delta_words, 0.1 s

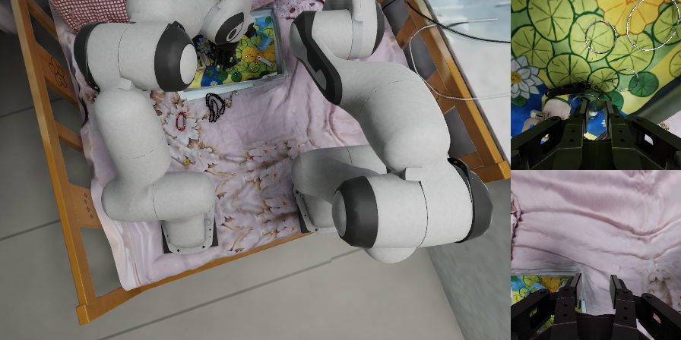R 193 940 474, 0 100 0, 10 0 -99, 34. L -118 1167 551, -24 94 -23, 71 1 -71, 19. Camera 1214, 0 99 16, 100 0 0

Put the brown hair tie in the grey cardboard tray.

R right 0 tipaway 0 close 1 L left 2 near 2 tipnear 1 close 19
